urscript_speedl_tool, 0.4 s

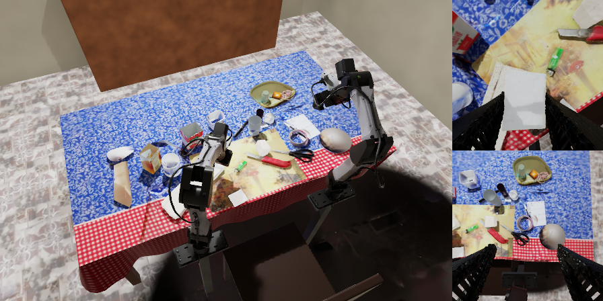R 414 910 923, -19 88 44, 92 1 39, 93. L -23 1114 774, 6 94 34, 95 5 -31, 58. Camera 1233, 0 80 60, 100 0 0

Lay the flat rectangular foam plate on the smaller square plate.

speedl(in_tool([0.000, 0.000, 0.000, 0.00, 0.00, 0.00]), a=5) # right
rq_move(0) # right
speedl(in_tool([-0.107, 0.040, -0.041, -0.09, 0.02, 0.29]), a=5) # left
rq_move(109) # left
